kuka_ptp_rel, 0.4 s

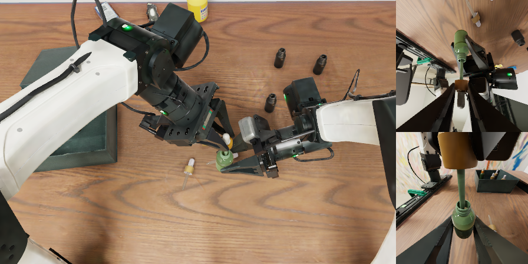R joints 15 110 49 -22 -76 -82, 246 -13 98, -22 94 -24, 97 23 -1, 32. L joints -29 97 79 -62 40 -103, 245 -8 190, -20 -62 -76, 95 -32 2, 22. Camera 6 -4 711, 44 7 -90, 5 -100 -5

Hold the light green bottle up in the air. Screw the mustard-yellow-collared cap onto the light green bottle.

R: GRIP(19.0)
L: PTP_REL {A1 0.17, A2 1.61, A3 -0.39, A4 0.34, A5 0.45, A6 0.11}
L: GRIP(9.2)
